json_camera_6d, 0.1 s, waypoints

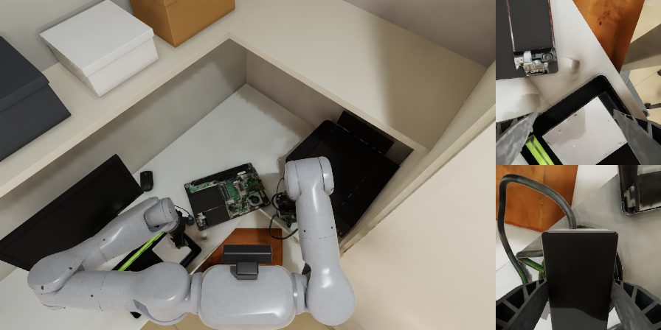R 181 188 1294, -2 51 86, -19 -85 50, 53. L -251 272 1176, 15 46 87, 27 83 -49, 82. Camera 1260, 1 -51 -86
{"right": {"position": [0.181, 0.188, 1.294], "rotation": [-0.982, 0.155, -0.111, -0.189, -0.847, 0.497], "gripper": 0.053}, "left": {"position": [-0.251, 0.272, 1.176], "rotation": [0.951, -0.309, 0.004, 0.272, 0.831, -0.486], "gripper": 0.082}}

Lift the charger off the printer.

{"right": {"position": [0.180, 0.190, 1.297], "rotation": [-0.981, 0.155, -0.115, -0.192, -0.845, 0.498], "gripper": 0.040}, "left": {"position": [-0.251, 0.272, 1.176], "rotation": [0.949, -0.316, -0.002, 0.276, 0.831, -0.483], "gripper": 0.083}}
